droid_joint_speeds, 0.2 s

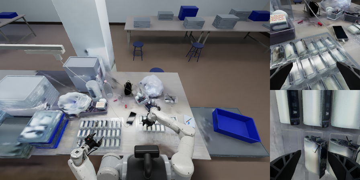R joints -24 -56 4 -80 155 42 -62, 408 -61 40, -9 26 -96, -3 -96 -26, 50. L joints 121 -80 -151 -123 1 31 -81, 259 394 174, 76 -32 -56, -37 -93 2, 80. Camera -46 59 1202, 64 0 -76, 1 -100 0

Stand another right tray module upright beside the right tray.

[0.02, -0.04, 0.02, 0.00, 0.04, -0.02, -0.06, 0.37, 0.00, 0.00, 0.00, 0.00, 0.00, 0.00, 0.00, 0.00]
